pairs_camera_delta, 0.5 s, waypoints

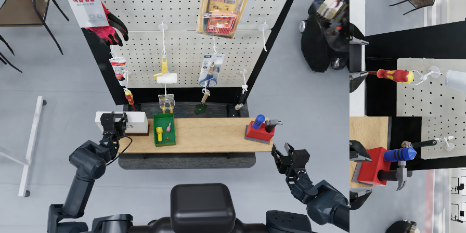R 452 131 1056, -3 -63 78, 100 -6 -1, 46. L -252 -5 1116, 2 -63 78, 100 0 -3, 44. Camera 1322, -2 -44 -90

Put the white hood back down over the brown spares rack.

R: position x=+0 y=+0 z=+0 grip=-1 | L: position x=+0 y=+7 z=+14 rotation rx=-0.2 ry=+0.0 rz=+0.0 grip=-44
